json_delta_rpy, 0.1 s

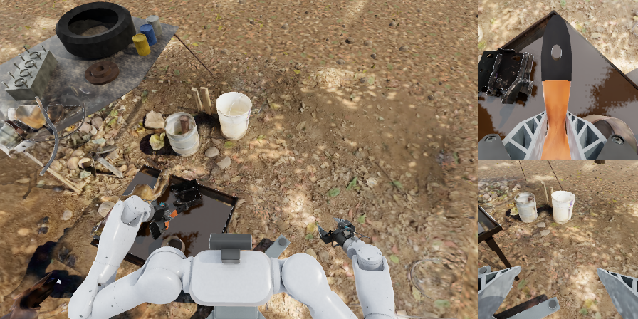R 247 -406 247, 75 28 -60, 36 -93 1, 82. L 283 305 197, 21 -38 -90, -88 -47 -1, 18. Camera -89 -24 1336, 52 1 -86, 1 -100 0

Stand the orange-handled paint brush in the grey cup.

{"left": {"position": {"x": -10.2, "y": -4.6, "z": 9.3}, "rotation": {"roll": -3.2, "pitch": -1.9, "yaw": 0.3}, "grip": 0.00}}
